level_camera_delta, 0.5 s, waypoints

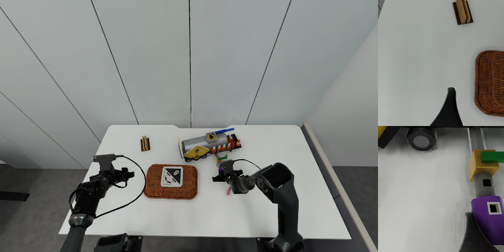R 173 921 424, -18 71 68, 97 0 26, 30. L -316 699 320, -7 79 61, 99 0 11, 60. Camera 955, -1 77 63, 100 2 0

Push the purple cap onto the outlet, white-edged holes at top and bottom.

R499501507499501500470 L500500500500500500501
